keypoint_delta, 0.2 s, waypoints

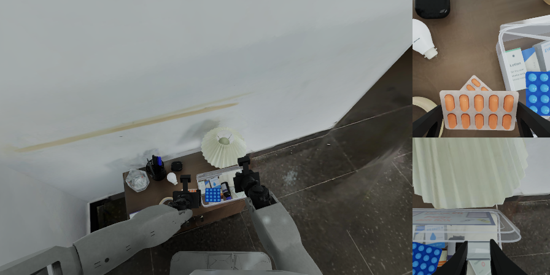R 137 831 310, -15 71 69, 97 -1 23, 22. L -87 924 246, 4 86 51, 100 -5 0, 72. Base. Camera 1020, -1 86 51, 100 1 0

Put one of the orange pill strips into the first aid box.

R498502499504502499494502497 L505499481497486516518482529 B500500500
